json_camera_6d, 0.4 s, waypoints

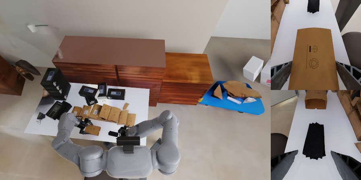R -161 406 1337, -69 27 67, 19 -83 53, 66. L -410 365 1359, 57 53 63, -19 83 -52, 78. Camera 1357, -1 -54 -84
{"right": {"position": [-0.161, 0.406, 1.337], "rotation": [-0.702, -0.490, -0.517, 0.189, -0.828, 0.528], "gripper": 0.066}, "left": {"position": [-0.410, 0.365, 1.359], "rotation": [0.801, -0.176, -0.572, -0.193, 0.829, -0.524], "gripper": 0.078}}

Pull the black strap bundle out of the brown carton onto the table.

{"right": {"position": [-0.148, 0.401, 1.325], "rotation": [-0.703, -0.493, -0.512, 0.189, -0.824, 0.533], "gripper": 0.066}, "left": {"position": [-0.421, 0.356, 1.348], "rotation": [0.802, -0.175, -0.572, -0.193, 0.829, -0.525], "gripper": 0.078}}
